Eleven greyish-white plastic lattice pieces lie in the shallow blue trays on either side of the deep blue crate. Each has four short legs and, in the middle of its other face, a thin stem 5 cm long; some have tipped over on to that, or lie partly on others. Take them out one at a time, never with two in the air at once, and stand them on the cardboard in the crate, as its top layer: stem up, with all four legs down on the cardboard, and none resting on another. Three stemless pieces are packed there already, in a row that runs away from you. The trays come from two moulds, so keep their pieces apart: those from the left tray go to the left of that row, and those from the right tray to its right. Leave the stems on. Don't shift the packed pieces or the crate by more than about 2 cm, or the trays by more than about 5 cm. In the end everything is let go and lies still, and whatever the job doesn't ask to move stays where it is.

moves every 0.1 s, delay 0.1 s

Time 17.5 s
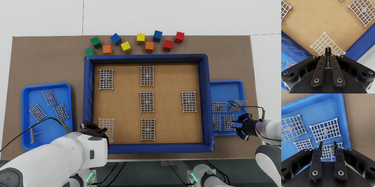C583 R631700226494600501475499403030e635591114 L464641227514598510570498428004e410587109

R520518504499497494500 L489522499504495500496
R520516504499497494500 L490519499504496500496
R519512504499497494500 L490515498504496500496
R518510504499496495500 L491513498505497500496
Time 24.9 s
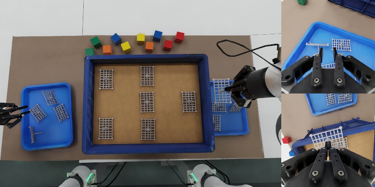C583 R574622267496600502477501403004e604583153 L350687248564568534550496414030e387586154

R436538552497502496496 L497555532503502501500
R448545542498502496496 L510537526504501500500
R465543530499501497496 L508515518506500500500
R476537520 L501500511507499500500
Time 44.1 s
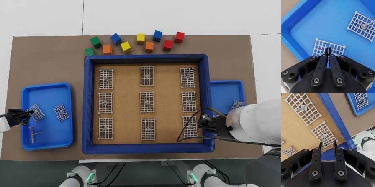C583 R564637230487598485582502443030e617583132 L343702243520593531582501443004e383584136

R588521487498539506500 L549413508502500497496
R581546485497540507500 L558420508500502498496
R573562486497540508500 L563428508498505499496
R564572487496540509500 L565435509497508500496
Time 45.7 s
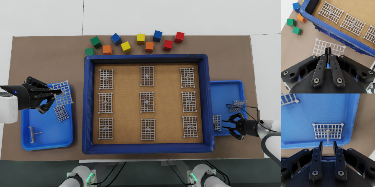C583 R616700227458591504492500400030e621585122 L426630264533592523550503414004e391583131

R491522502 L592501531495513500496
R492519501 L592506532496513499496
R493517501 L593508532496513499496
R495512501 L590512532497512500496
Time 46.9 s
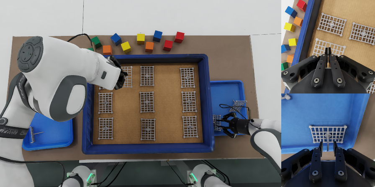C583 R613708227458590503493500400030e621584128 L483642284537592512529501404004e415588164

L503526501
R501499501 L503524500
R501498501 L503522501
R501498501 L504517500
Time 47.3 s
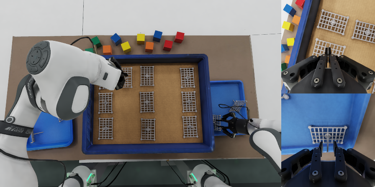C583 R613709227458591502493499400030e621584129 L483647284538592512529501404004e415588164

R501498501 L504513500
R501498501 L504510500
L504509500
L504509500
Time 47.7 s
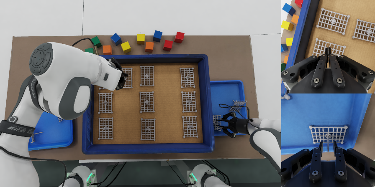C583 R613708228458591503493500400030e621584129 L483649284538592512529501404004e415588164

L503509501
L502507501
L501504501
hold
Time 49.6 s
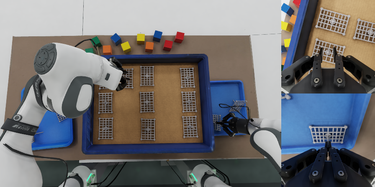C583 R613708228457590502493499400004e621584129 L484651284539592511528500404030e416589165

hold
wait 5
L497487499
L495473498
R500486500 L478458489499500503500
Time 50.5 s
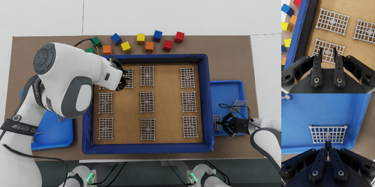C583 R613708228457590502493499400004e621584128 L484650284539591511528500404030e415588164

R500472500 L461449480498499505500
R499446501 L438457469497499511500
R497424502 L421468461497498516500
R495407501 L413484456496498520500
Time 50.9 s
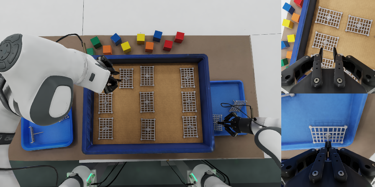C583 R613701228456590500495498400004e620584126 L473636278534593509526500403030e411586160

R495398500502501497496 L411497452495498522500
R494397499502501497496 L412512450495498524500
R495400499501501496496 L413521449495498524500
R491405503500501495496 L416530448495498525500
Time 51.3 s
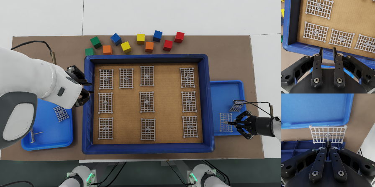C583 R610672230454589501496499400004e619586116 L448633266514599504525500403030e404583150

R487410507500500495496 L418535447495498525500
R474419518499500495496 L421541447496499525500
R460427528499501496496 L423544447496499525500
R444443540498501497496 L425549447496499525500
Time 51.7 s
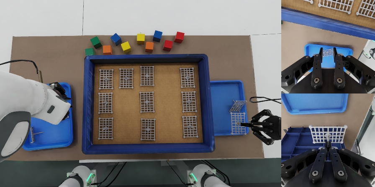C583 R604644232456590502499501400004e618586114 L424642252490599497525499403030e398582140

R435457549497501498496 L427552448497499525500
R429475556497500498496 L429555449497500526500
R426486560496500498496 L430556451498500526500
R425495562497501497496 L432557454499501526500
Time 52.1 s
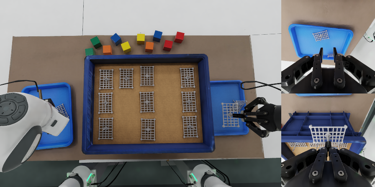C583 R584630243457590501501501400004e615583125 L402657237466593489525497403030e394582131

R425498565498502497496 L431557456499501525500
R424500565499502498496 L431558460499501524500
R423501564 L430559464500501523500
R424503563500503498496 L431559469501502519500
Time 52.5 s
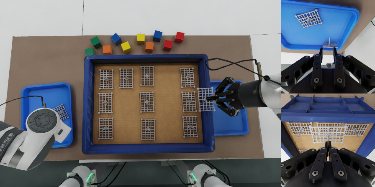C583 R560630259458591497504499400004e607582144 L383675224445582483525496403030e393583125

R424504563500503498496 L431560473501502516500
R431509557500504498496 L437555479502501510500
R438513553501504499496 L443551485503501506500
R457518541501504499496 L454541492503500504500
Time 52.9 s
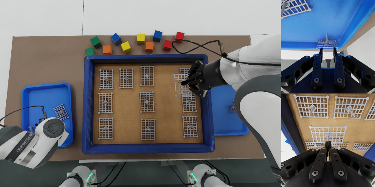C583 R538634274459591496506498400004e598585161 L364693215434573482524498403030e393583125

R473521529501505499496 L463532497503500504500
R486512518501505499496 L477519501502500504500
R493502510501505500496 L486510504502501503500
R495494505502505500496 L492505506502501503500
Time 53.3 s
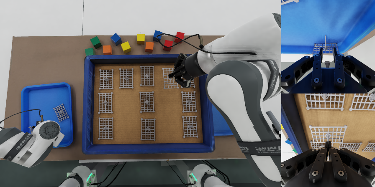C583 R530642282459591495506497400004e593589171 L354702211434573482524498403030e393582127

R496492504502505500496 L494502507503501503500
R496493504502504500496 L493501507503501503500
R496494503501504500496 L493501507503501503500
R496495501501504500496 L494501505502501503500
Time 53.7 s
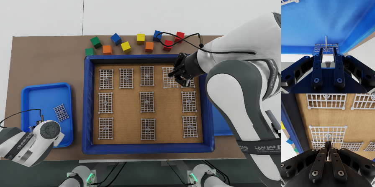C583 R530641283459591496505498400004e593589171 L354702212433572483524499403030e393582128

R497496500 L497502502
R499498499
R502499498
R503500498
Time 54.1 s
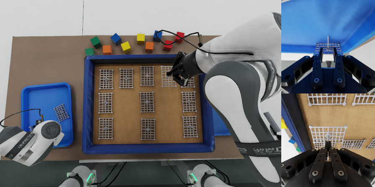C583 R528640283458591498502499400004e593589171 L352703213432571484523500403030e394582130

R504500498
R504501498
R503502498
R502502498
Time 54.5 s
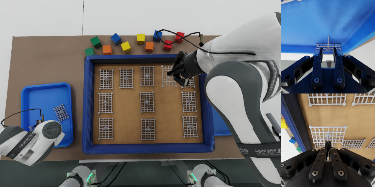C583 R529639283458591499501499400004e593589171 L352703213431571484523500403030e394582130

R501502497
R501502498
R501501498
hold
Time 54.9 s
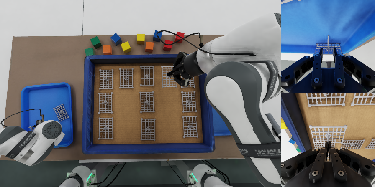C583 R529640283458591498501499400004e593589170 L352703213431571484523500403030e394582130

hold
hold
hold
hold
hold
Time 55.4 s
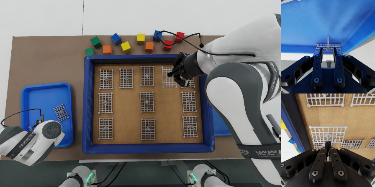C583 R529640282459591498501499400004e593589170 L352703213431571484523500403030e394582130

hold
hold
R500508503 L494504499
R500515504 L488510497
R500521505 L484515496
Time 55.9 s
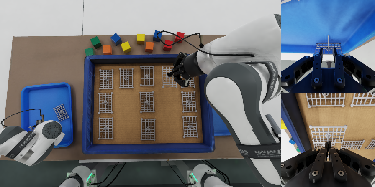C583 R529640283459591499501499400004e593589170 L352703213431571484523501403030e394582130

R499524506501499501496 L482519495
R499523506 L482520496
R498521505 L483520497
R497516504 L485519498
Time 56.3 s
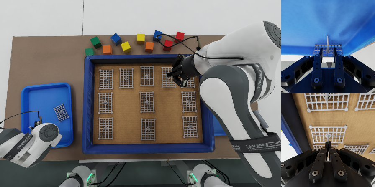C583 R530647284459591499500499400004e593589170 L347707211432572486522502402030e394582130

R497512503 L486518499
R496507503 L487516500
R496504503500498502496 L489514501
R496502503500498502496 L491511501
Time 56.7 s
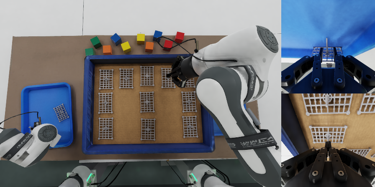C583 R530650284460592499500499400004e593589170 L344710210432572486522501402030e394582133

R496501503500498502496 L494509502
R496501503 L495506503
R496501503 L495505503
R496501503 L495505503
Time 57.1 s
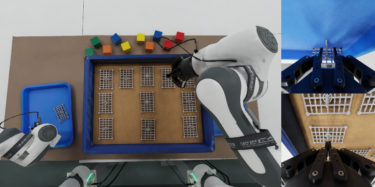C583 R530651284460592499501500400004e593589170 L343712210432572485522501402030e394582134

R496501503 L495505503
R496501503 L496505503
R497501504 L496503504
R499500504 L497501504
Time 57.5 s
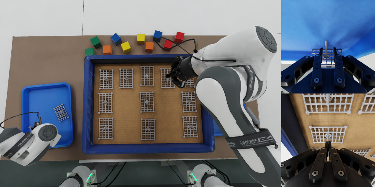C583 R529651284459591499502500400004e593589170 L343713209432571485523501403030e394582136

R500499504 L498500504
R500498503 L499499502
R500498502
R500498501
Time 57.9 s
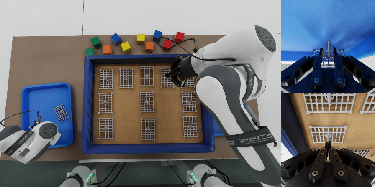C583 R529651285458591499502500400004e593589171 L342713211431571484523500403030e394582138

L501499499
L501499499
L501499499
L501499499
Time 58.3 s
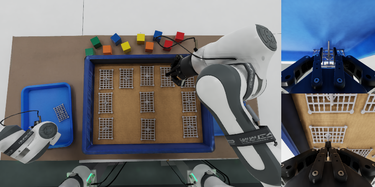C583 R529651285458591499502500400004e593589171 L342713211431571484523500403030e394582139

L501499499
L501499499
L501499499
L501499499
L502499499
L502499499
R500500500500500500526 L502499499501500499470
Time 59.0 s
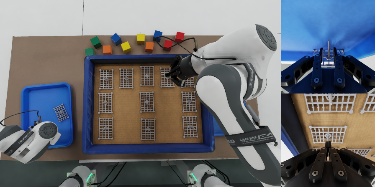C583 R529651285458591499502499400004e593589171 L342713211431571484523500403030e394582138

R500500500500500500526 L501499499500500499470
R502487500500500500525 L501499498500500500473
R505474500500500500512 L501499498500500500488
R523460497 L502486498
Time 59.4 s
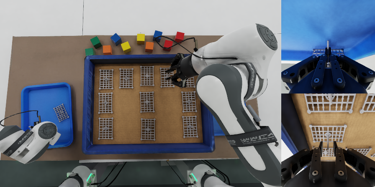C583 R529649285458591498503499400030e593589171 L342713211431571484523501403004e394582137

R540452495 L502472498
R564459490500497498500 L511448501
R581468485500493496500 L521429503
R591481481500482494500 L537417509499501498496
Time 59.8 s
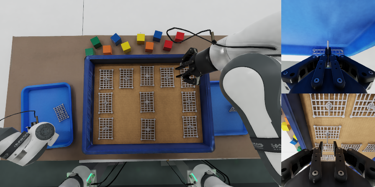C583 R540637284458591497505499400030e596589171 L342706211431571484524502403004e394582131

R595492480500474491500 L548414513499501496496
R595504482499467490500 L558418516499502490496
R593512486498463489500 L564424518498502484496
R589525493496461490500 L567429520498502476496
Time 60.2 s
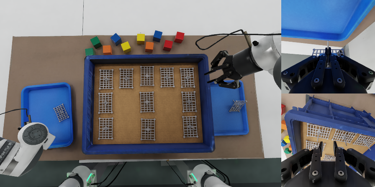C583 R569633276464592485531497405030e601589172 L355681215434574486524503403004e392585115

R587534499495460491500 L568431521497503470496
R584545503493460493500 L569433522498504466496
R582551504491460495500 L571433523498504464496
R577557505489460497500 L574436525498505462496
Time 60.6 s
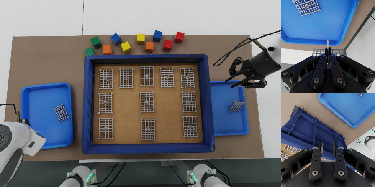C583 R595643273479593469567491427030e604594181 L374661220458590489522498403004e389587110

R574560506488461498500 L578439526499505462496
R569563507487461500500 L582444529499506462496
R565565507486461501500 L586449531499506463496
R562566506485463503500 L590457534499506464496
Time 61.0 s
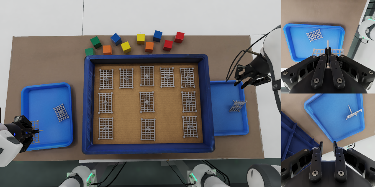C583 R618662274493588452591486461030e606604194 L396643225497600494518495402004e386587112

R561566505484464504500 L593462536499507465496
R557567498485470504500 L596470537500507465496
R554567493487476503500 L598476540502506464496
R543561486493484501500 L599486541503506464496
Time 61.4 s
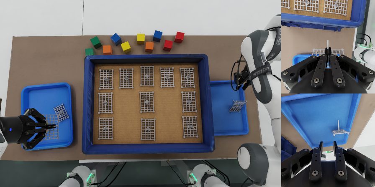C583 R635683274505578438599490496030e609615205 L421631233534594496511492401004e385585118

R533554479497490499500 L599492540504505464496
R521538474499494498500 L599500538505505465496
R512525472500495497500 L600506536505504465496
R506509477501495497500 L599512534505503469496
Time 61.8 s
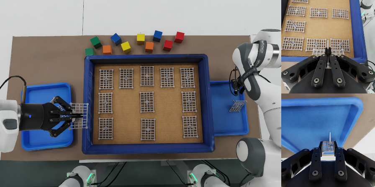C583 R645702270508575434600493504030e612619207 L449627243567574499505494400004e385584126

R503498484502496496500 L597516534504503473496
R502492489502496496500 L586523531503502482496
R503491492502496496500 L576528529502502488496
R503493494502496496500 L554533523502501494496
